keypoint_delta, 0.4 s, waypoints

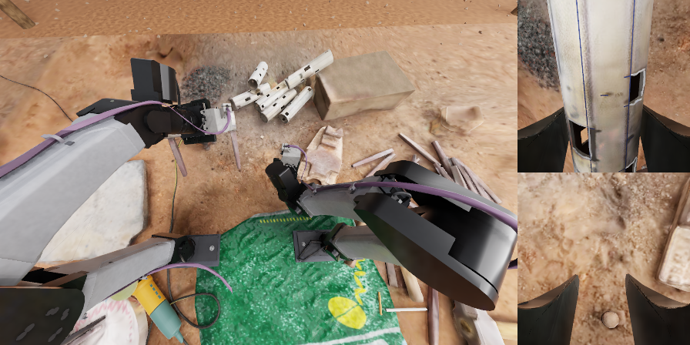R 107 567 233, 8 54 84, 100 -1 -8, 44. L -187 392 315, 27 76 59, 11 58 -81, 59. Camera 671, 1 93 36, 100 -1 0

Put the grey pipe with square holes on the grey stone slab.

R500500500495500500504500500 L406376493446444593439477510
